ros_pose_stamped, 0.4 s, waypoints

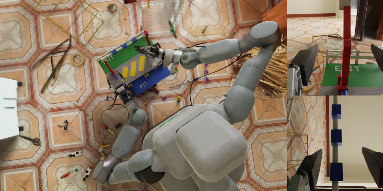R 504 -49 511, 74 67 -5, 3 5 100, 55. L 476 142 432, 100 -3 -1, -3 -100 3, 70. Camera 223 91 1533, 4 -3 -100, -56 -83 0
right_pose: {position: {x: 0.5039, y: -0.0493, z: 0.5108}, orientation: {x: 0.290, y: 0.664, z: 0.627, w: 0.287}}
right_gripper: {position: 0.0553}
left_pose: {position: {x: 0.4759, y: 0.1419, z: 0.4321}, orientation: {x: 0.712, y: 0.000, z: 0.702, w: 0.019}}
left_gripper: {position: 0.0695}

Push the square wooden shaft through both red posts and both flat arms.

right_pose: {position: {x: 0.4752, y: -0.0986, z: 0.5522}, orientation: {x: 0.311, y: 0.689, z: 0.595, w: 0.274}}
right_gripper: {position: 0.0561}
left_pose: {position: {x: 0.4372, y: 0.1638, z: 0.3999}, orientation: {x: 0.751, y: 0.092, z: 0.653, w: 0.030}}
left_gripper: {position: 0.0697}
